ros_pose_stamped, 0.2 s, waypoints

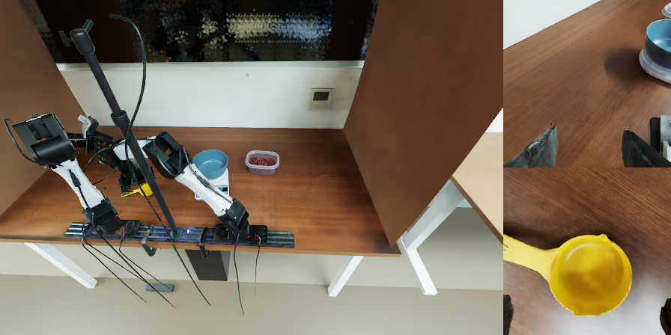R 200 206 67, 26 2 -97, 48 -87 11, 89. L 294 324 239, 59 -68 -43, -75 -66 1, 45. Camera -454 -335 817, 72 6 -69, 6 -100 -2
right_pose: {position: {x: 0.2005, y: 0.2065, z: 0.0666}, orientation: {x: 0.959, y: 0.252, z: 0.130, w: 0.023}}
right_gripper: {position: 0.0890}
left_pose: {position: {x: 0.2943, y: 0.3242, z: 0.2386}, orientation: {x: 0.771, y: -0.349, z: 0.484, w: 0.225}}
left_gripper: {position: 0.0447}

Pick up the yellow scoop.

right_pose: {position: {x: 0.2052, y: 0.2029, z: 0.0721}, orientation: {x: 0.893, y: 0.434, z: 0.118, w: 0.018}}
right_gripper: {position: 0.0879}
left_pose: {position: {x: 0.2947, y: 0.3241, z: 0.2387}, orientation: {x: 0.770, y: -0.348, z: 0.486, w: 0.224}}
